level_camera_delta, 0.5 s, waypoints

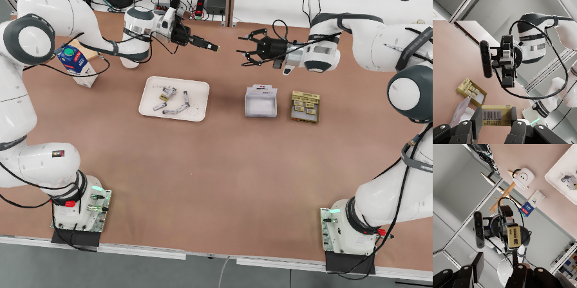R 106 781 762, -98 6 21, -11 68 -73, 42. L 10 807 770, 94 13 -32, -13 -71 -69, 39. Camera 1085, 2 91 41, 100 -2 0

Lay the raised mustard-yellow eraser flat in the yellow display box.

R480500506504502504501 L512476514499491486462
